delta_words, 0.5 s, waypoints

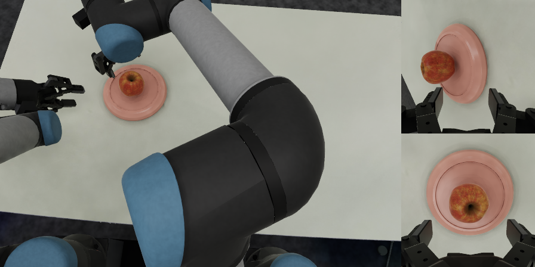R -191 725 481, 0 100 -1, 68 0 73, 85. L -333 776 408, 67 67 33, -60 75 -30, 52. Camera 890, 2 93 36, 100 -2 0

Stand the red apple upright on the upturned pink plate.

R up 9 away 1 tipaway 0 open 1 L right 0 tipaway 0 open 1
